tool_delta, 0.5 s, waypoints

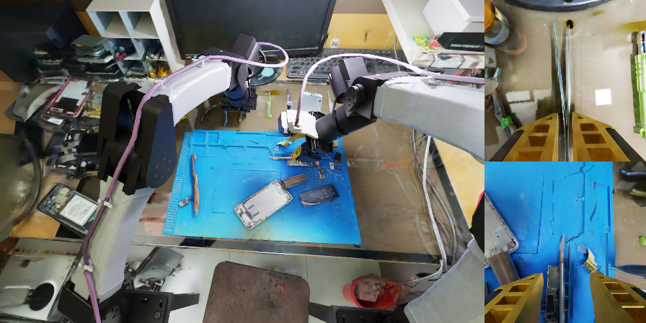R 116 481 309, -57 82 10, 0 -12 99, 42. L -17 530 484, 9 91 40, 99 -3 -14, 8. Camera 546, -2 87 48, 100 3 0

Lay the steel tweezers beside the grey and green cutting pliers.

R500500500500500500499 L504491506506502495496
